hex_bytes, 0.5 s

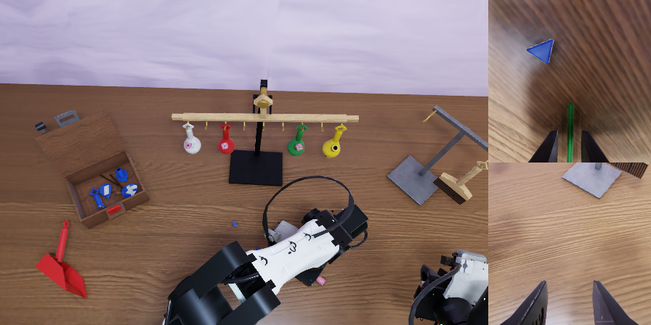R 361 667 131, 16 63 76, 98 1 -21, 29. L 155 831 178, 1 100 -1, 63 0 78, 18. Camera 849, 2 88 47, 100 -2 0

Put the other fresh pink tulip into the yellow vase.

800800800800800800B038027DF80A82A7F57FACF9
